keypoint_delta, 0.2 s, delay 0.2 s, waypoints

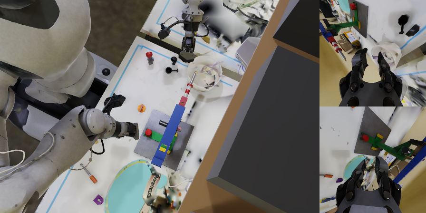R -93 1030 213, 50 86 7, 86 -50 6, 26. L 108 1046 518, -9 69 -72, 12 73 68, 28. Camera 1199, 0 96 29, 100 0 0

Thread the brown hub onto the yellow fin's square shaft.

R484513527466510498478518474 L533501524479527555469549549
